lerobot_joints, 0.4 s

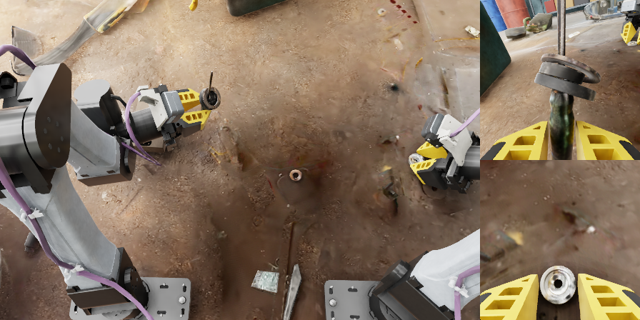R joints -44 112 53 -47 -43 -111, 253 -303 15, 33 62 -71, 87 -49 -2, 27. L joints 9 116 27 66 74 34, 332 100 83, 40 -91 -10, -91 -37 -21, 17. Camera -5 -12 683, 36 6 -93, 2 -100 -6
{"right_j1.pos": -44.2, "right_j2.pos": 111.7, "right_j3.pos": 53.3, "right_j4.pos": -46.8, "right_j5.pos": -42.6, "right_j6.pos": -110.5, "right_grip.pos": 30, "left_j1.pos": 9.0, "left_j2.pos": 116.0, "left_j3.pos": 27.3, "left_j4.pos": 66.3, "left_j5.pos": 74.1, "left_j6.pos": 34.0, "left_grip.pos": 18}

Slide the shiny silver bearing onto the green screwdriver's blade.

{"right_j1.pos": -33.2, "right_j2.pos": 86.9, "right_j3.pos": 49.1, "right_j4.pos": -54.9, "right_j5.pos": -48.4, "right_j6.pos": -94.9, "right_grip.pos": 23, "left_j1.pos": 9.0, "left_j2.pos": 116.0, "left_j3.pos": 27.3, "left_j4.pos": 66.3, "left_j5.pos": 74.1, "left_j6.pos": 34.0, "left_grip.pos": 0}
